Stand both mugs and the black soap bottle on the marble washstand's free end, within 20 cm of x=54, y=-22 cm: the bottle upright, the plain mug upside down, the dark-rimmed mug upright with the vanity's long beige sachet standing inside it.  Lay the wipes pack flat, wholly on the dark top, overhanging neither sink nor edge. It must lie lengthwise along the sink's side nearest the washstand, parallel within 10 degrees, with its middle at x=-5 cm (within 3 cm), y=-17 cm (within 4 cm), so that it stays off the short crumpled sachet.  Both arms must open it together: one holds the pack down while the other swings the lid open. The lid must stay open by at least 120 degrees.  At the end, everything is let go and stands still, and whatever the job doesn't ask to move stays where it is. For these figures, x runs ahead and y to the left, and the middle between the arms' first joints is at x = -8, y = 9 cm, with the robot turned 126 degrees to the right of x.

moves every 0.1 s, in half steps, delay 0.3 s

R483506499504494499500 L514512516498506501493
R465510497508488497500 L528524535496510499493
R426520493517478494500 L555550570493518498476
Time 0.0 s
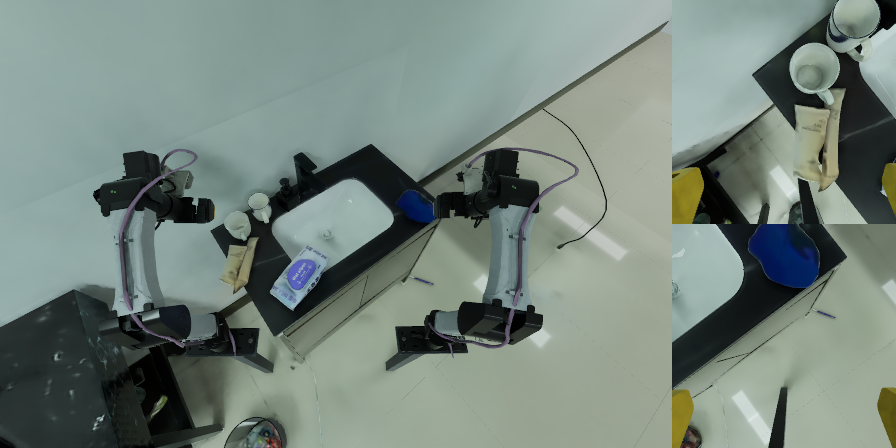C557 R583661367498588547600501502094 L401661363498589546600501501094

R396520490527468491500 L573572600491524499480
R377520492538464494500 L586586621489524499469
R378518500543466496500 L589588631492522501479
R379520508545470502500 L588586633494516502474
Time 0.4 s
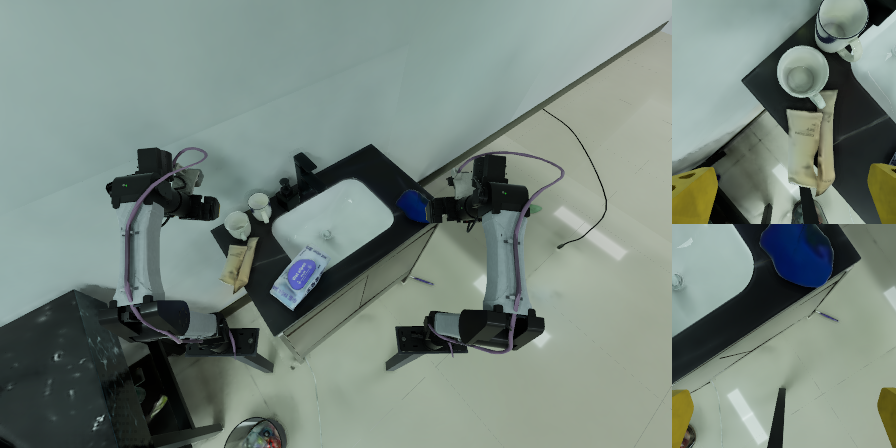C557 R570667364493586550598498518094 L410669373504592540599501488064

R377518515546472506500 L589578635498514501485
R375516518547474514500 L586570634503510501492
R373512519548476518500 L585572630501508502500
R371508517546480525500 L568560604501506502500
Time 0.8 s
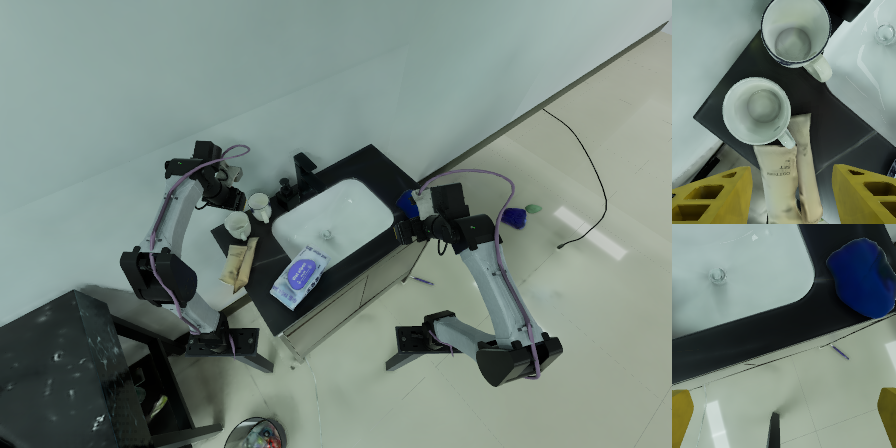C557 R548676361480578560591492540094 L426687393508595530597499475034

R367506517545482529500 L552546580
R365504517544484536500 L526520542
R362502516543486541500 L509500522
R365500517538488544500 L504492511
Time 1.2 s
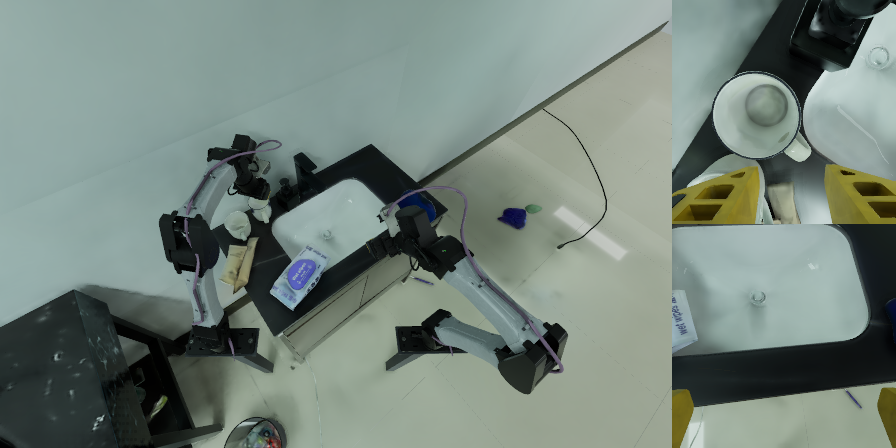C557 R528685360464566566583490555094 L437698408509596527595500470034

R366496515537490547500 L503492509
R389482515531496544500 L503494508
R412470514526498542500 L503494508
R446454516522502535500 L504498505
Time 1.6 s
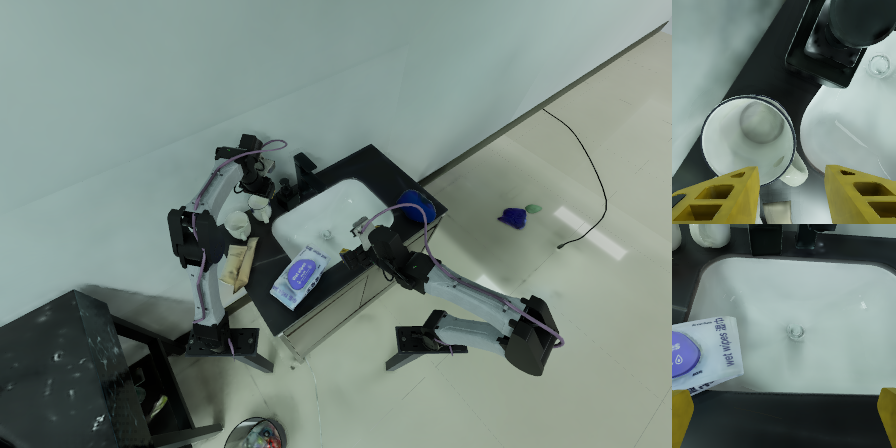C557 R508694359450553568578493563094 L437698410509595529596500471034

R471454514515504527500 L503502503
R486464509510504518500 L503504501
R492476503506504513500 L502506499
R494484500505502509500 L499504498
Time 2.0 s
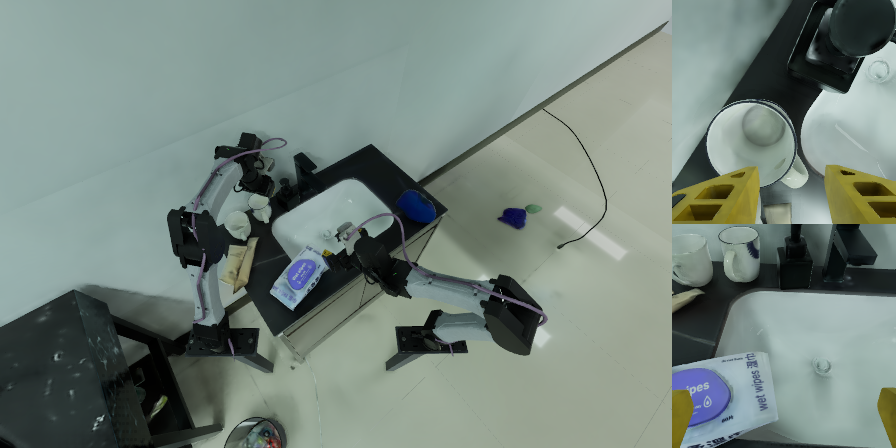C557 R500692361443541572577497563094 L438697410509595530596500472034

R494488500503502508500
R496492499
hold
hold
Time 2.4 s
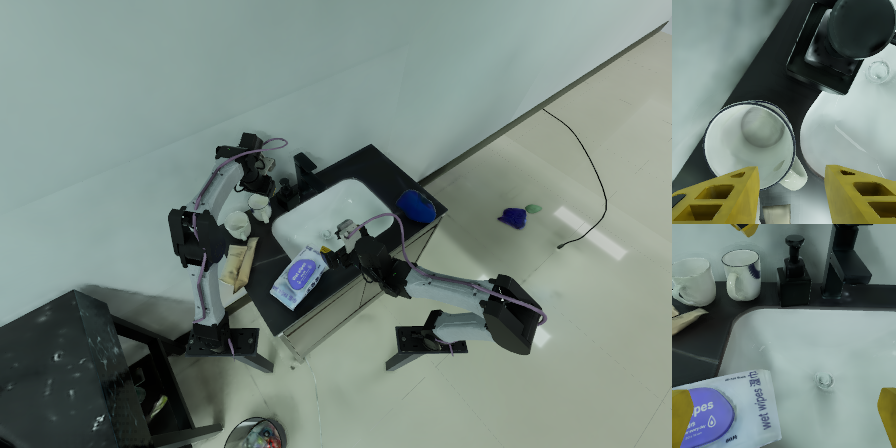C557 R499690361442537573578498562094 L438697411509595530596500472034

hold
hold
hold
L500506500
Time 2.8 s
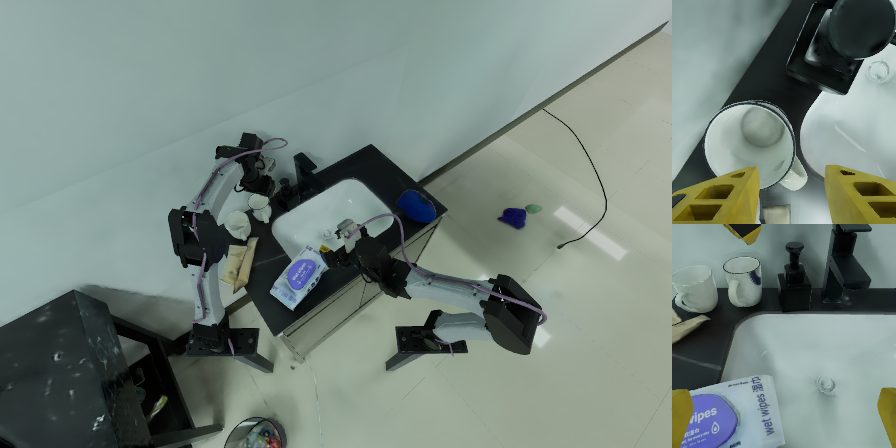C557 R499689361442536573578499562094 L438697411509595530596500472034

L500512500
L501530502
L501546502
L501558502
L503562508
L504562511
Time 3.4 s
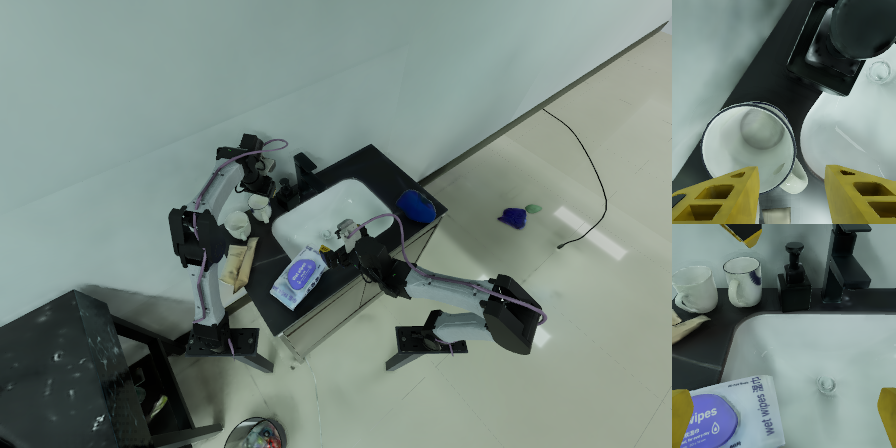C557 R499689361442536573578499562094 L438702410508596528596500472034

L504560513
L505550515
L504544513
L503528509
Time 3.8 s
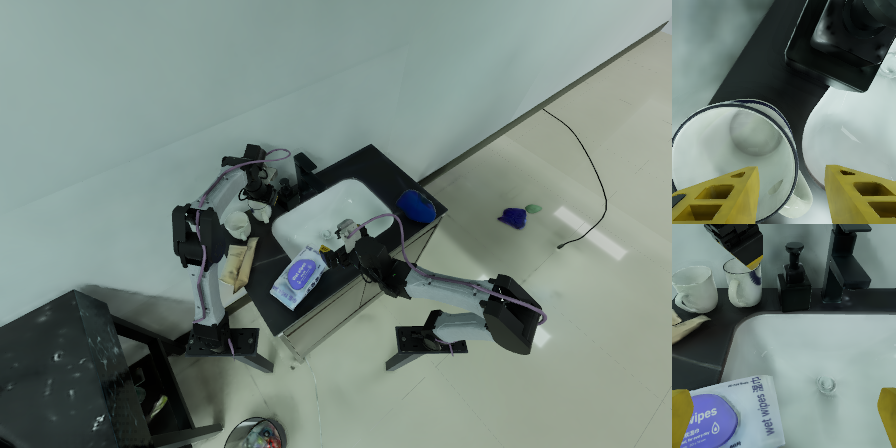C557 R499689361442536573578499562094 L438711410508596528596500472034

L502518506
L501510504
L503510501
L501510497
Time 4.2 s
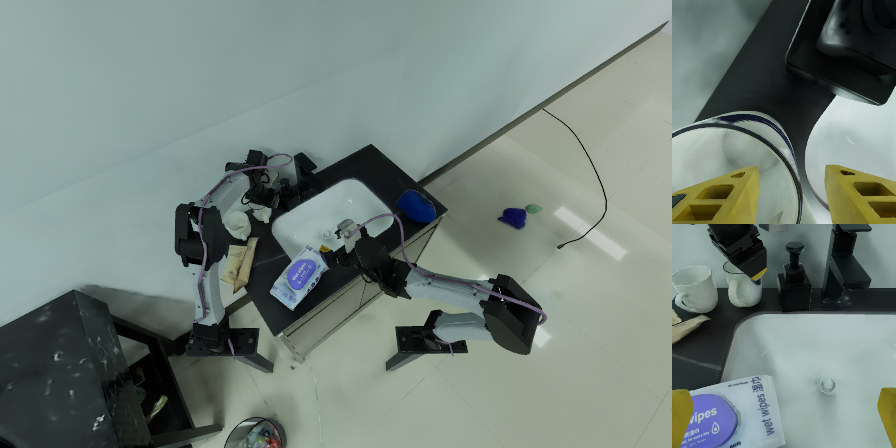C557 R499689361442536573578499562094 L438715412509595530596500472034

L501510497
L501510496
L499508496
L499506498
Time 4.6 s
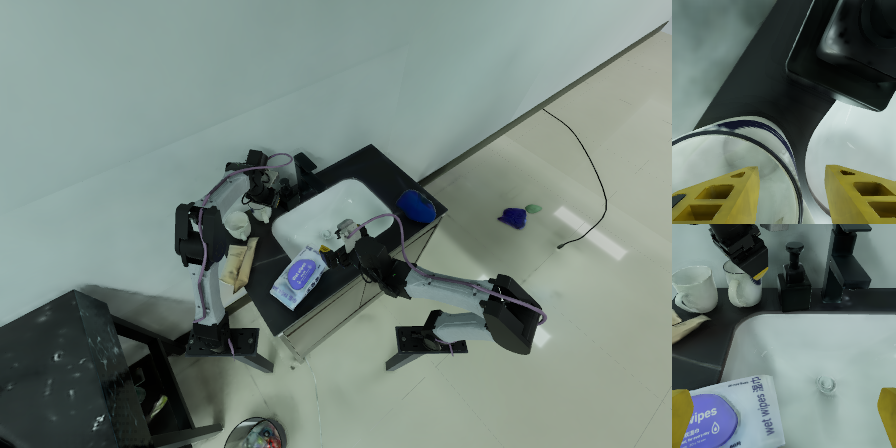C557 R499689361442536573578499562094 L438715412509595530596500472034

hold
hold
hold
hold
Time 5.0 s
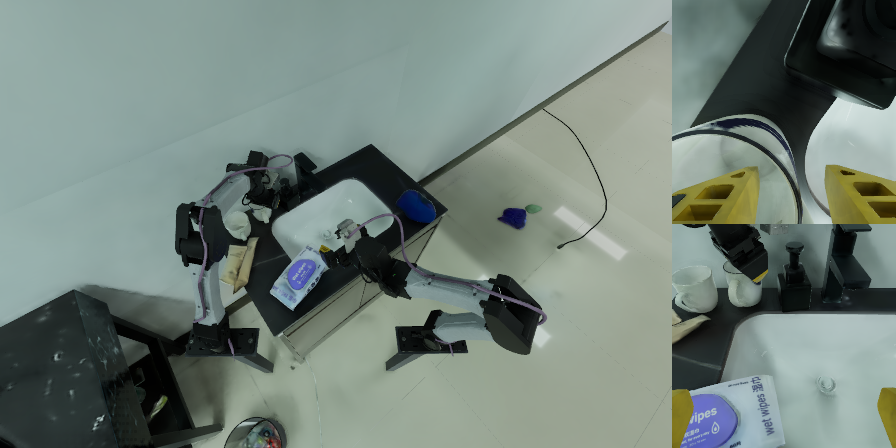C557 R499689361442536573578499562094 L438716412509595529596500472034

hold
L500498500500500500466
L500498500500500500466
L500498500500500500486
L501498497497502499494
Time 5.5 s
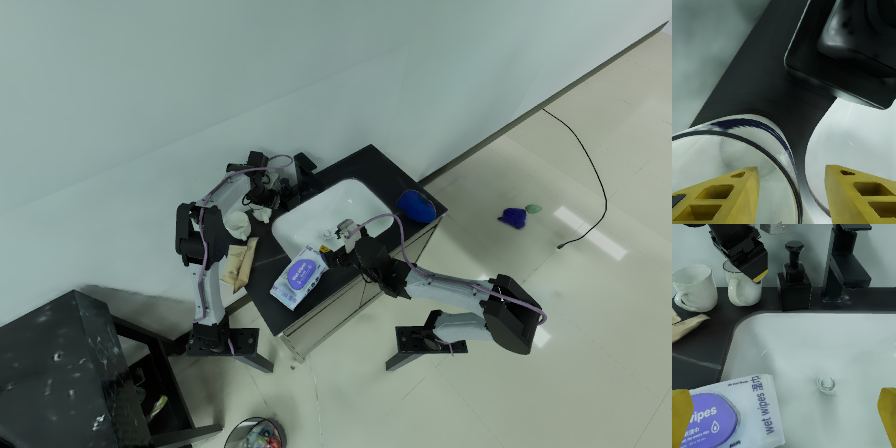C557 R499690361443536573578499562094 L438716412508595530596501472011

L501498497497502499494
L501498497497502499494
hold
hold
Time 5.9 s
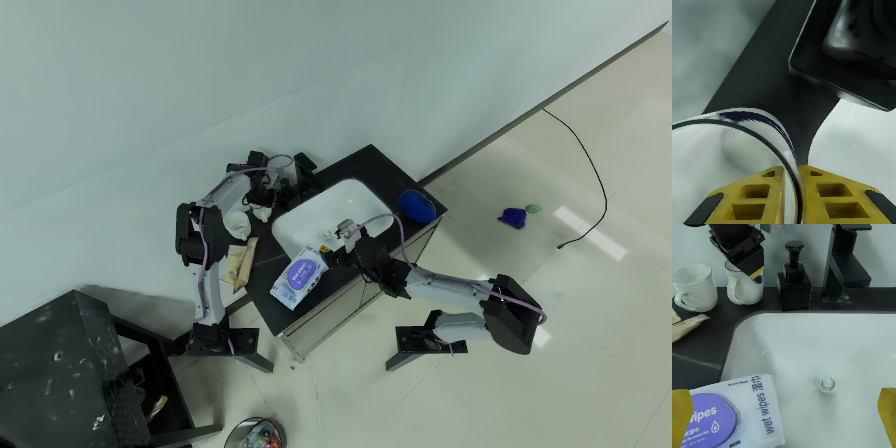C557 R499690361443536573578499562094 L438716412507595530596501472007

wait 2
L501490497
L502482499
L501452502
L499424504
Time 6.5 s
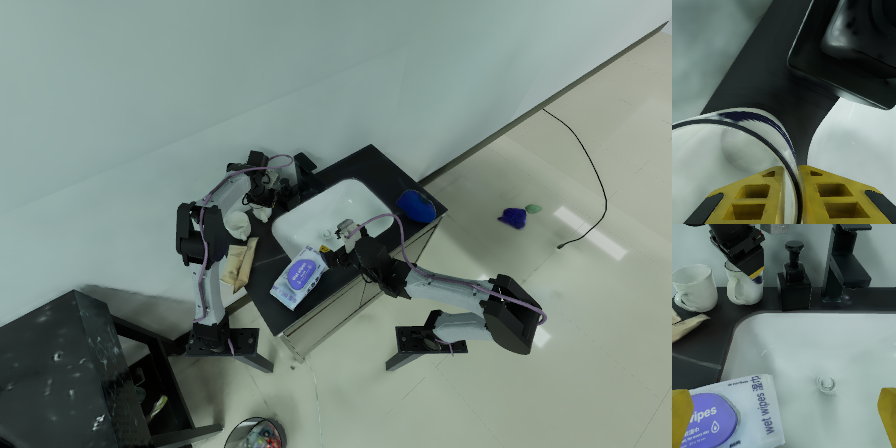C557 R499690361443536573578499562094 L438716411508596528596500471007

L499388509508498499494
L497364509511498501494
L487360494509498501494
L475364475
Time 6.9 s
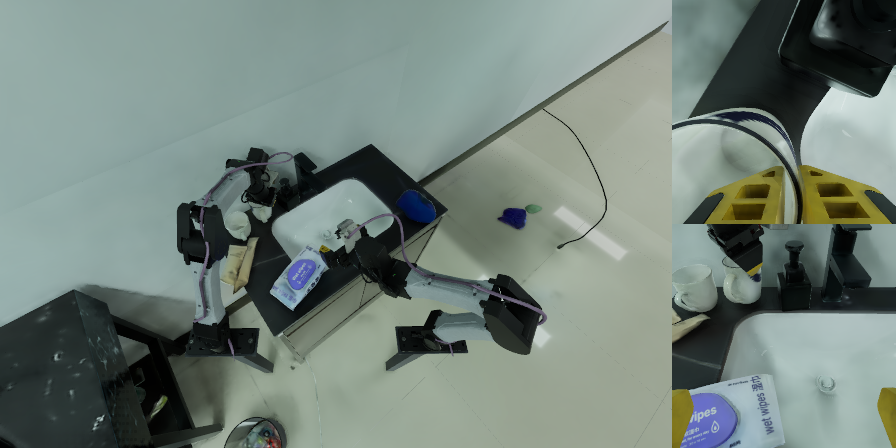C557 R499690361443536573578499562094 L439710411509596525596499471007

L449386435
L422396404497496505494
L397394378499494504494
L387378367508492504494
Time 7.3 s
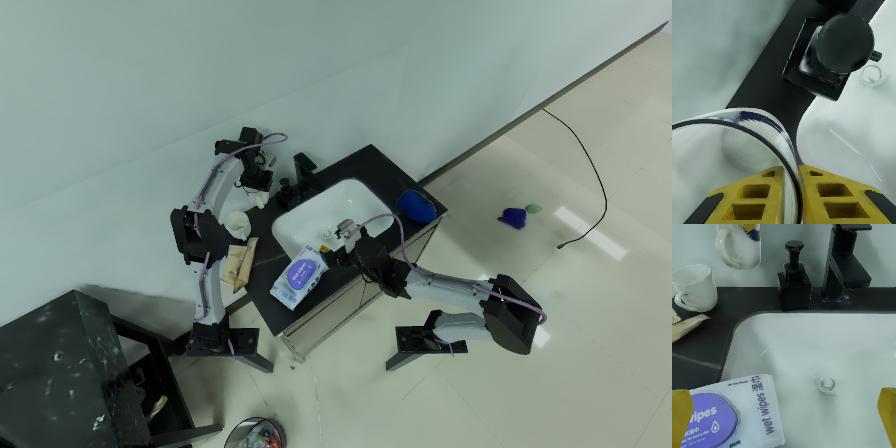C557 R499690361443536573578499562094 L437691408510596526596498471007

L387380362512492504494
L394394362514492504494
L397418361512488504494
L395434362512484504494
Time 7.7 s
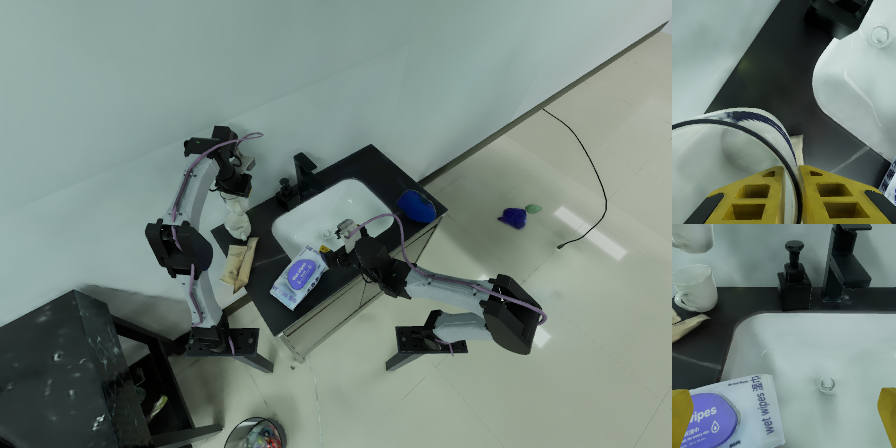C557 R499690361443536573578499562094 L419676389507597525597498477007

L395448362515476506494
L394456362517472507494
R479504507502496499500 L392466365518464511494
R458508512503494501500 L392474369519458513494
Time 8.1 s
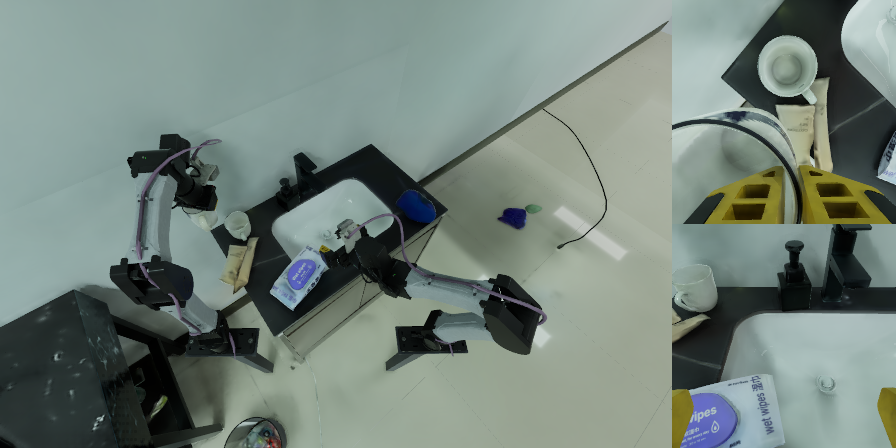C557 R499690361443536573578499562094 L401668367503596528600499491007

R412512527503488503500 L386482378515452514494
R373500538507482508500 L382486385513448513494
R343490548511478513500 L372490399508450512494
R331488549512478517500 L365494410505452509494
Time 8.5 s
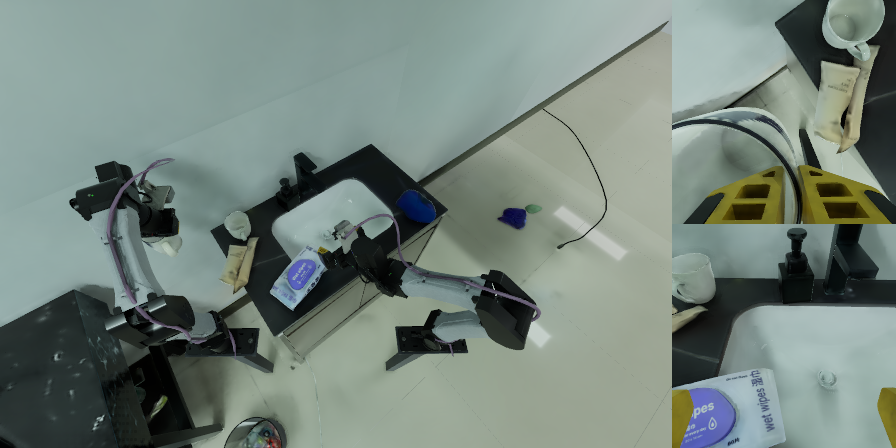C557 R492697363442542570577498564094 L382665344492595531598502520007

R331490549512478517500 L360500420502458506494
R332496547512480517500 L352500429502462506494
R334502546511480515500 L347500432503470508494
R336510546511482513500 L345500431503476509494
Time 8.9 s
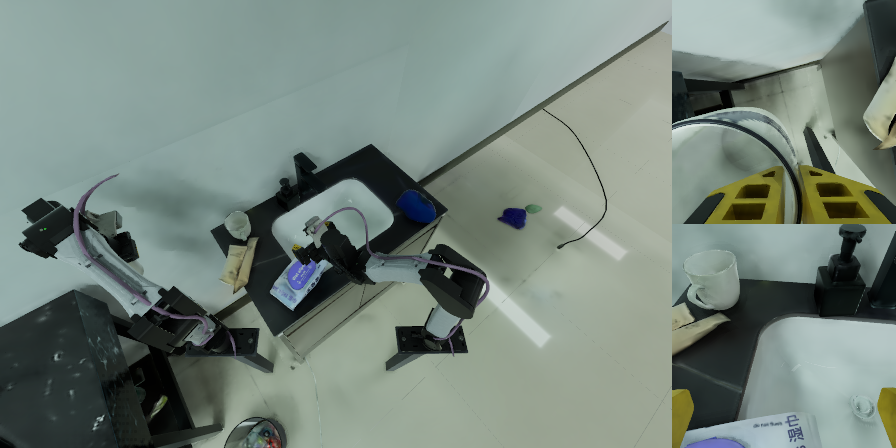C557 R470701370435540565570499571094 L363667329485595526588501548007

R342516544510482511500 L343506432504482511495
R349520541509484510500 L343514432504486511494
R382520531506486506500 L348524434504490511494
R410522521503490501500 L353530437502492514495
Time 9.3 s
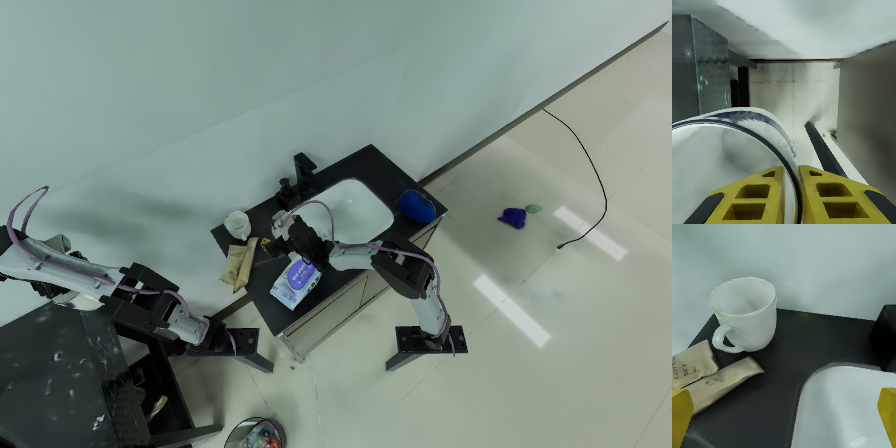C557 R440705379427533560563500578094 L336672315486597521575497566007

R454518509501494497500 L386534453503496516494
R478514505 L415536467504500518494
R494512500 L453528484504502518494
R496510501 L472526497504504518494
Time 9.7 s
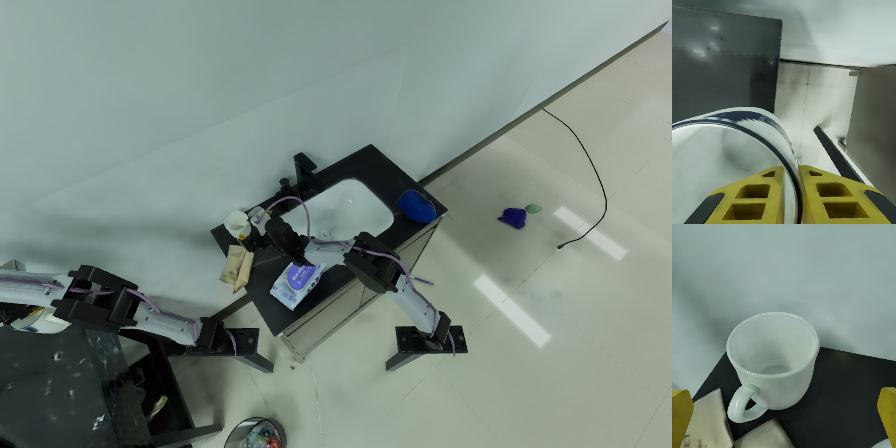C557 R426707383423529557560500580094 L315681304486597520571496570007

R496508501 L479522501502502514494
R496508501 L481506500501502516494
R496506501 L479490499501500521494
R498506501 L487494498502500518494
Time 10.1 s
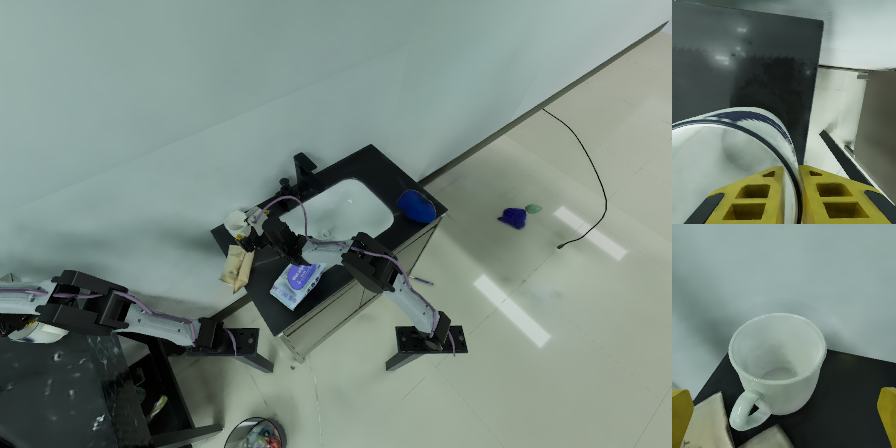C557 R426708383423530557559500580094 L313690303488597521571494570007

L493496498501500515494
L493498498502500512494
L493500498501500510494
L493500498501500508494
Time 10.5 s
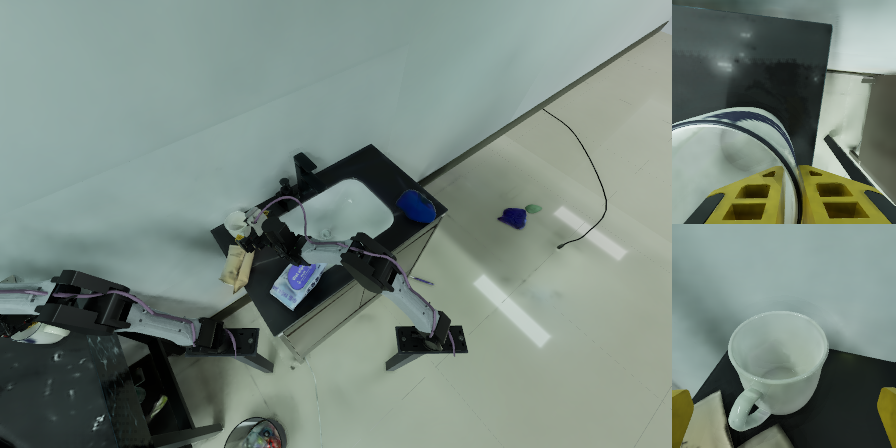C557 R426709383423530556559499581094 L312690303483596521572497570007

L497500499500500506494
hold
hold
hold
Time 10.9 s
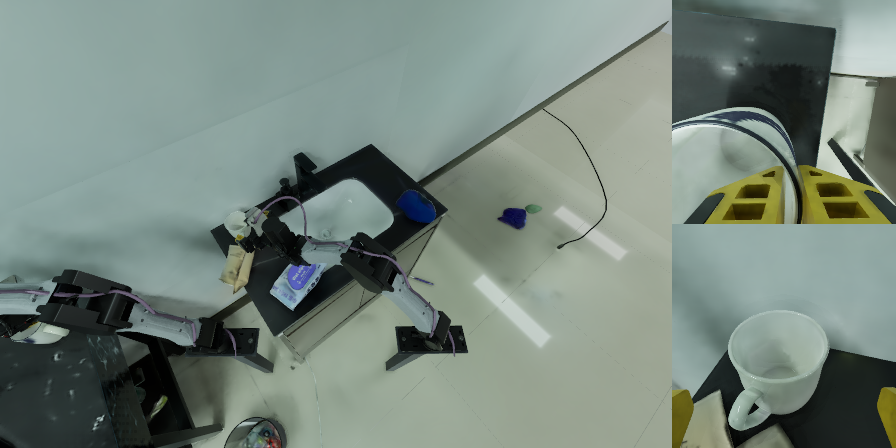C557 R426709383423530556559499581094 L311690303481596521572499570007

R495502504 L499500498501500504528
R487502506 L499498498501500504528
R475510513 L499496498501500504521
R466518520 L497490499
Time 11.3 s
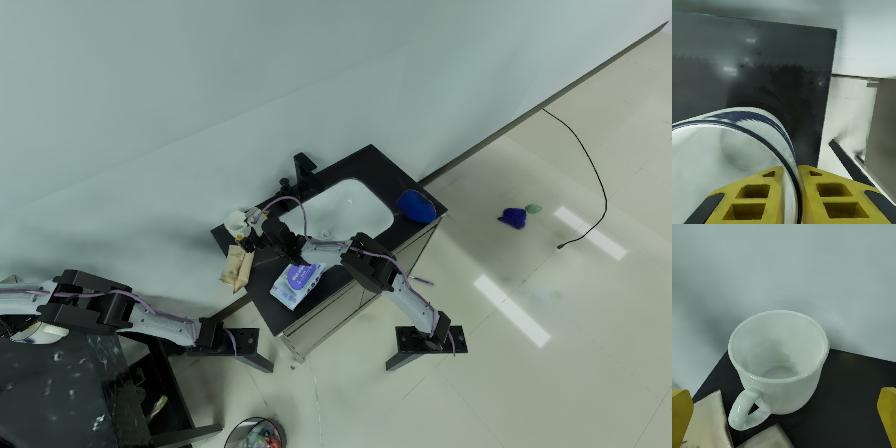C557 R426709383423530556559499581094 L311691304481596521572499570012

R458530525 L499476498
R452540528 L501464497
R453548530496500495500 L504436494
R456552531496500495500 L506414494500500506500
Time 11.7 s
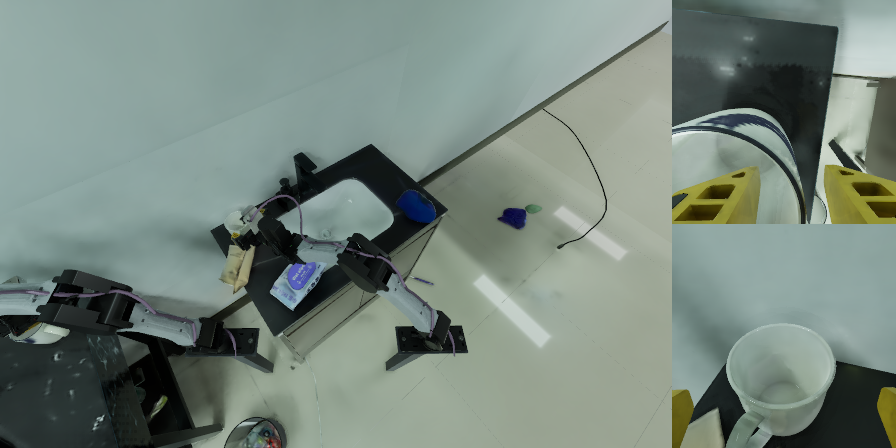C557 R419710387422527557559499581094 L311692303481596522572499569033

R466548526496500493500 L512406492500498506500
R478542522496500493500 L518418492501498502500
R494532513496500493500 L523440494
R503518509496500495500 L520460496502498493500
